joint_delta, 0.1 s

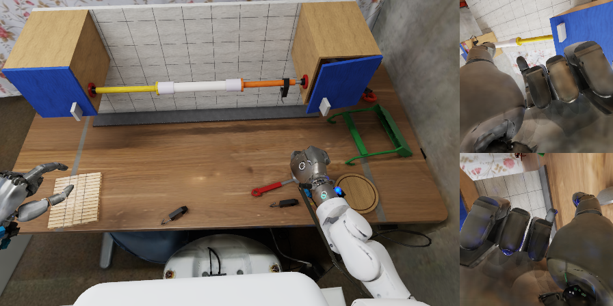R joints -97 -35 4 -138 -113 4 19, 446 -278 132, 57 -48 -67, -82 -37 -43, 32, tips -46 -144 240, -43 -184 240, -19 -147 138, 2 -149 134, 22 -156 126. L joints 101 41 -37 -94 47 -61 44, 345 356 286, 63 -61 -48, 69 16 71, 35, tips -73 145 226, -73 190 227, -35 155 128, -17 158 123, 1 165 116. Camera 19 -17 903, 52 -2 -85, -5 -100 0

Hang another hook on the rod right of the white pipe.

R509509476492528499552503t500500500i500500500r500500500 L500500500500500500500502t500500500i500499500r500500500
